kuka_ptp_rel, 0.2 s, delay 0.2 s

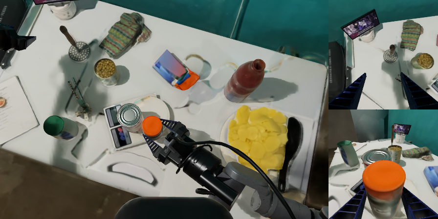R joints -10 -49 49 -138 0 28 -59, 311 25 119, 59 76 -26, 79 -61 0, 62. L joints -71 81 -45 -67 101 67 110, 558 382 257, 55 -26 -79, -42 -91 0, 72. Camera 183 -14 910, 23 0 -97, 0 -100 0

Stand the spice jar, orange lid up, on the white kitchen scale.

R: PTP_REL {A1 -0.03, A2 0.57, A3 0.28, A4 1.30, A5 0.27, A6 -0.80, A7 -0.18}
R: GRIP(21.4)
L: GRIP(72.4)
